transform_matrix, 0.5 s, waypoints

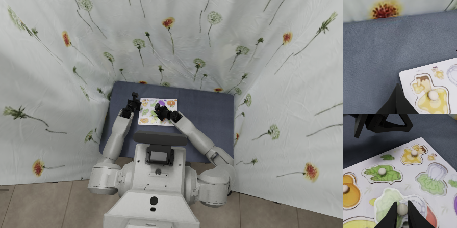R 492 104 49, 34 76 -56, 90 -44 -5, 13. L 573 248 45, 76 -18 -63, -23 -97 0, 0. Camera 37 -35 1371, 32 1 -95, 8 -100 2
right matrix: 0.279 0.897 0.343 0.492 0.483 -0.440 0.757 0.104 0.830 -0.046 -0.556 0.049; gripper: 0.013
left matrix: 0.615 -0.227 0.755 0.573 -0.139 -0.974 -0.179 0.248 0.776 0.005 -0.631 0.045; gripper: 0.000

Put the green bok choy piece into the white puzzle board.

right matrix: -0.080 0.987 -0.138 0.568 0.558 0.159 0.815 0.132 0.826 -0.012 -0.563 0.051; gripper: 0.008
left matrix: 0.612 -0.217 0.761 0.574 -0.135 -0.976 -0.171 0.248 0.780 0.002 -0.626 0.045
